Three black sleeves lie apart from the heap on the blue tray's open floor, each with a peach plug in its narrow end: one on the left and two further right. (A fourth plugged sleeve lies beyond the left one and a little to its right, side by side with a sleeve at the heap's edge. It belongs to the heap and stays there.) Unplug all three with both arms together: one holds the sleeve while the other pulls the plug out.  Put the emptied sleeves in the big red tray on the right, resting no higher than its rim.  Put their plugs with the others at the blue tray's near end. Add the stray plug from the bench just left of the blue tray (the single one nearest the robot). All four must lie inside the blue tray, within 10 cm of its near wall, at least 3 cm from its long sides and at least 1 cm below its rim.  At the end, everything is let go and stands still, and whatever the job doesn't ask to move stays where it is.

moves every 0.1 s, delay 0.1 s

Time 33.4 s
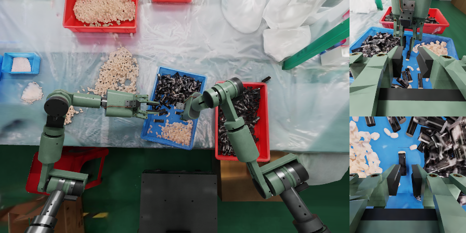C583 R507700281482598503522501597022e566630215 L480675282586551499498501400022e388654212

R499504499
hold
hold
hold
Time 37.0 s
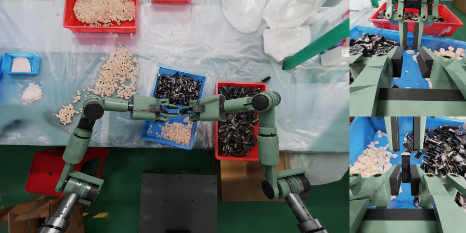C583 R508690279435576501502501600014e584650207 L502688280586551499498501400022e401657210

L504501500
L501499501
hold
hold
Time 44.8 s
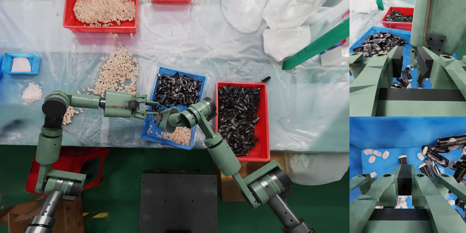C583 R478704271466594508528502596000e558635207 L479674282586551499499501400023e385654212

hold
hold
R500499497500503499524
R500497495500505498524
R499494496500505499521
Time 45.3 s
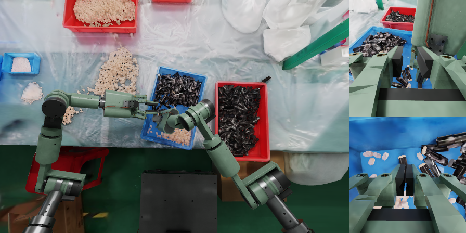C583 R478704270468594510533501594022e557636205 L479674282586551499499501400023e385654212

R498492497500505499500
R498492498500505499500
R498493498500504499500
R499496499
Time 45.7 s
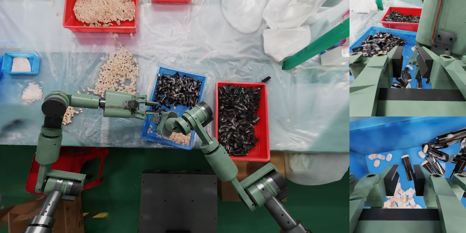C583 R478701269470595511539501592024e556636204 L479674282586551499499501400023e385654212

hold
hold
hold
R502502502500496500476
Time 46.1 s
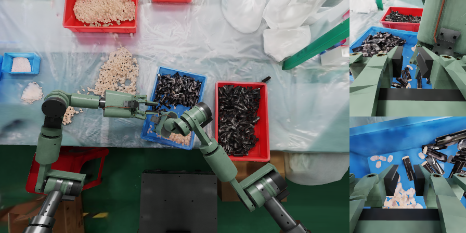C583 R477701269470595512539501592024e556636205 L479674282586551499499501400023e385654212

R504503505500492501476
R502505505500491502487
R502504504500495501500
hold
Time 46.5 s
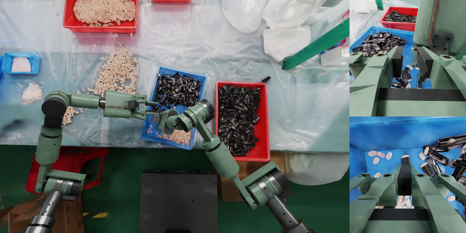C583 R479703269469595508529501596000e557635206 L479674282586551499499501400023e385654212

hold
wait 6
R499499497500504499524
R498498494499509499524
R498498494499510499521
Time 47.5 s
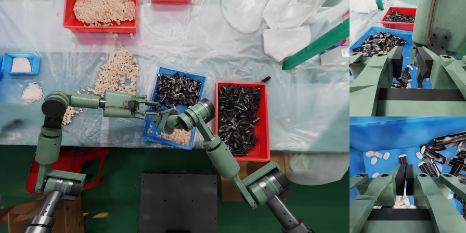C583 R478702269469595510536502593020e557636205 L479674282586551499499501400023e385654212

R499499495500509499500
R499499497500505499500
hold
hold
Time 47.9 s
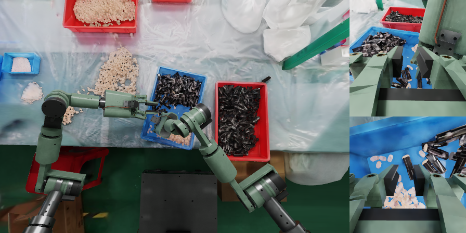C583 R478702268471595512543502590024e555637204 L479674282586551499499501400023e385654212

hold
hold
R501500504500495501476
R502500508501489502476
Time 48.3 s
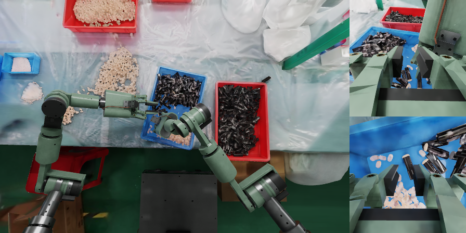C583 R477702267470595511539502592014e556636204 L479674282586551499499501400023e385654212

R501500505500493501487
R500500502
hold
hold
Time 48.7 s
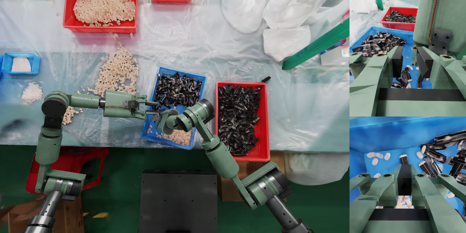C583 R478702270469595509534502594000e556635206 L479674282586551499499501400023e385654212

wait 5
R499500497500506500524
R498499494500511499524
R499500495500506499520
hold
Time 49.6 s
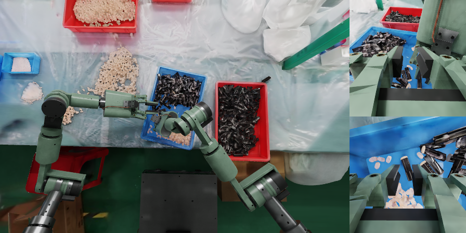C583 R477701268470595512543502590024e556636204 L479674282586551499499501400023e385654212

hold
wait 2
R508496501500492501506
R516492502501483502506
R511497505500488502505
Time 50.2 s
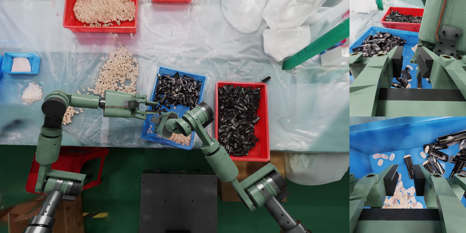C583 R481700269468594508528501596028e558637205 L479674282586551499499501400023e385654212

R504503506500494501500
R500503503
hold
hold
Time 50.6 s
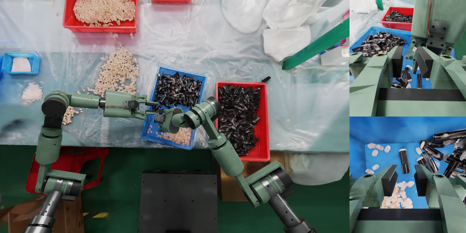C583 R482701270467594507525501597028e560637207 L479674282586551499499501400023e385654212

hold
R500500500500500500472 L493496500
R500500500500500500472 L487491500
R496502500500500500483 L476483501
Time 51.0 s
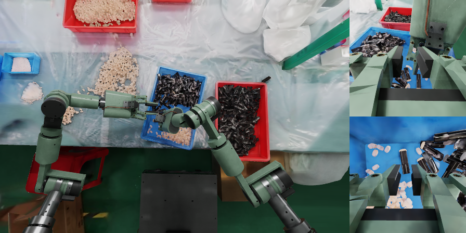C583 R482701270467594507525501597000e560637207 L477673281586551498498500400023e383653212

R492503499 L464478502
R491505499 L470482502
R493506501 L481489501
R497509500 L491495500
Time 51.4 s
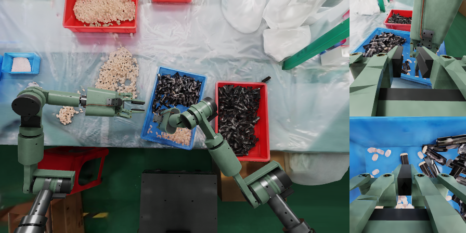C583 R479703270467594507525501597000e558636207 L465665282586551499498501400023e378650213

R500510499 L498498500
R500506499
R500502499
hold
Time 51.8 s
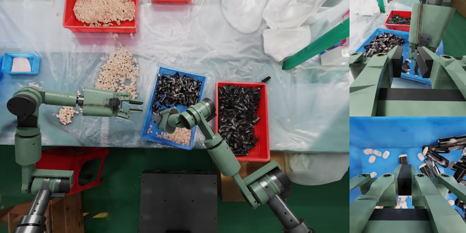C583 R478704270466594508525501597000e558636206 L465665282586551499498501400023e377650213

hold
R500502500
R501503500
R499502500500508499500
R496502500500517500500
R496502499500522500500
R496502498500525500500
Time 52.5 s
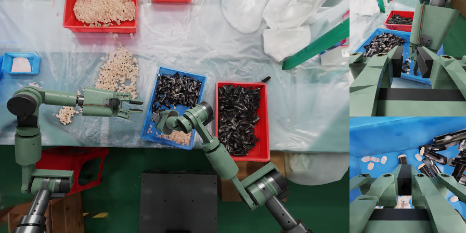C583 R477704271469594515547501588000e556637203 L465665282586551499498500400023e377650213

R496502498500523500500
R497502498500519499500
R500491498500505499500e501497505
R503480497499492500500e509496513
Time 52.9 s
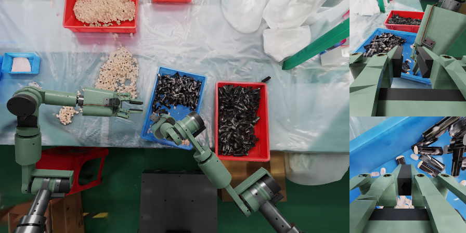C583 R474704269474594521566501575000e554639201 L465665282586551499498500400023e377650213

R508485494499481499500
R509489493499473499500
R506495496499484499500
R502499500
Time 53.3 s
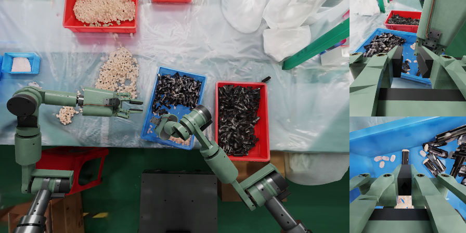C583 R479699268471595513543501590000e557638204 L465665282586551499498500400023e377650213

R500500500
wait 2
R497502500500500500524
R495504500500500501524
R495504501500500501521
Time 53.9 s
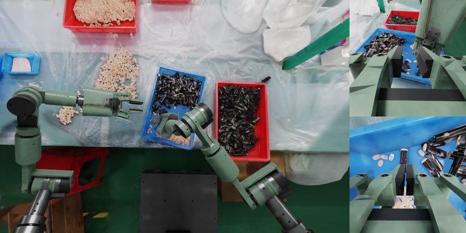C583 R478700268470595513543501590022e558637205 L465665282586551499498500400023e377650213

R497505502
R499503500
hold
hold
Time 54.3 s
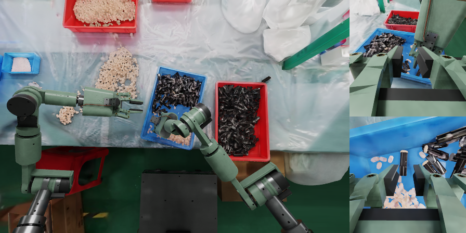C583 R477702268471595512544502590024e556636205 L465665282586551499498500400023e377650213

hold
R499507499499504497500
R499514497498509494500
R498512498499505496500
R497508500
R499505501
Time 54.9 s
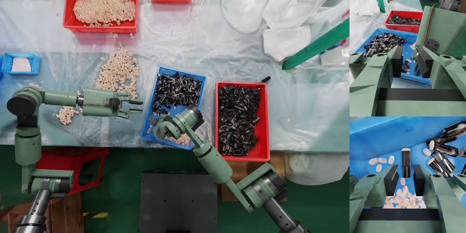C583 R476706267476596513549501587024e553634204 L465665282586551499498500400023e377650213

hold
hold
hold
R500500500500500500476
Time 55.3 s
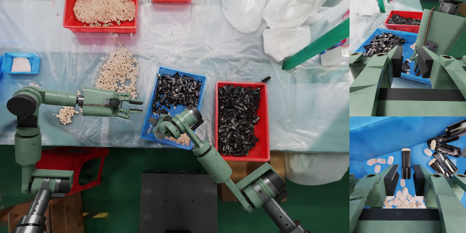C583 R476706267476596513549501587024e553633204 L465665282586551499498500400023e377650213

R500500500500500500476
R500500500500500500487
R500500500500500500488
R500500500500500500488
R503494499
R506488499499501499490
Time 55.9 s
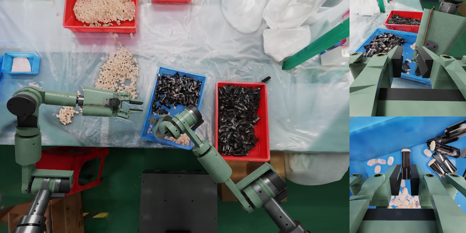C583 R476705267476596512549501587014e557637204 L465665282586551499498500400023e377650213

R518481504501495506490 L508506499
R529477508503489513490 L515512498
R544481515505485519490 L525518498
R553487519506481522490 L533522497
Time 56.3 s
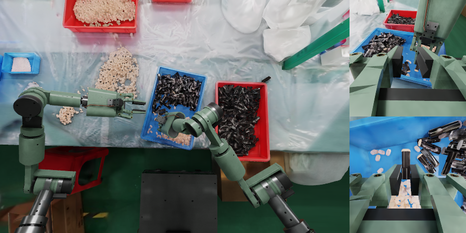C583 R490695271453588511529503596014e573647205 L473670281586551499498501400023e382652212

R554487521506481523490 L536522496
R554490519505482522490e562514506 L536522497
R540492514503488516490e543504507 L537523497
R526495509501493509490 L536522497
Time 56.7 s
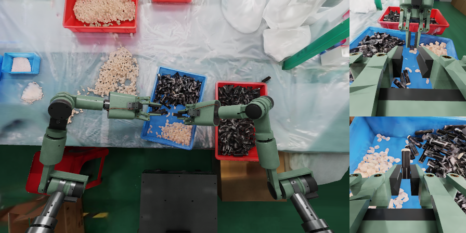C583 R509692278431572504507502600014e591654206 L486678280586551499498501400023e389655211

R510497503500496504490 L530516498
R503498502 L527512500501501500500
L519508501
L512504500
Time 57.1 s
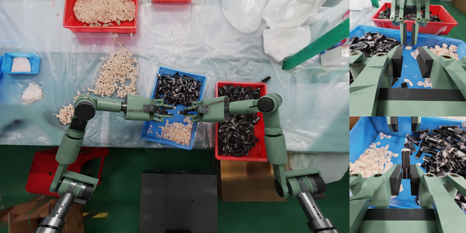C583 R510692278428570501503502600014e596654207 L497684279586551498497501400023e396657210

L505502500
hold
hold
hold
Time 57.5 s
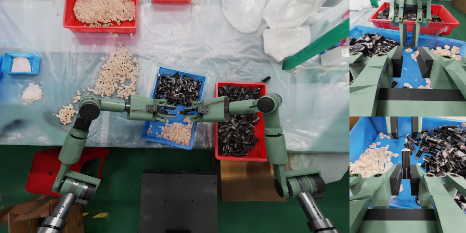C583 R510692278428570501503502600014e596654207 L498685280586551498498501400023e398657210

L503504500
L507509500
L509508500500499499500
L511505500
L509504500
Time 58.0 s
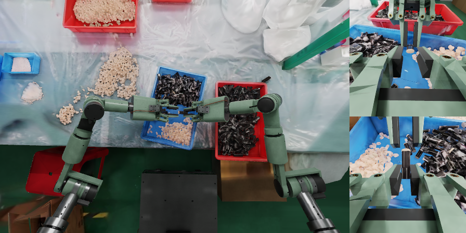C583 R510692278428570501503502600014e596654207 L502687280587550499498501400023e400657210

L506504500
L503502500
hold
hold
